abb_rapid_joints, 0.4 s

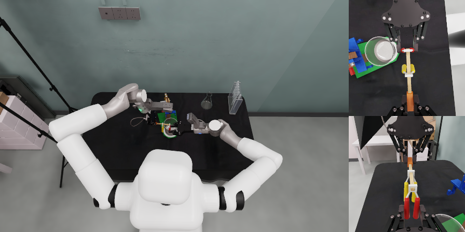R joints 70 53 -96 -94 65 -11 38, 415 -2 205, 7 97 -25, 100 -8 -1, 27. L joints -129 32 127 -94 -61 35 -62, 422 91 265, -2 -26 -96, -100 8 0, 11. Camera -128 -15 1243, 52 0 -85, 2 -100 2
T_ROB_R: MoveAbsJ [70.1,52.7,-96.3,-93.7,65.5,-11.3,38.0], vmax, fine, tool0;
T_ROB_R: g_MoveTo 27.5;
T_ROB_L: MoveAbsJ [-129.0,31.8,127.2,-93.8,-60.6,34.5,-62.0], vmax, fine, tool0;
T_ROB_L: g_MoveTo 10.5;

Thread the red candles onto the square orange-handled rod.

T_ROB_R: MoveAbsJ [70.1,52.0,-96.4,-93.7,65.4,-11.1,37.2], vmax, fine, tool0;
T_ROB_R: g_MoveTo 0.0;
T_ROB_L: g_MoveTo 0.0;
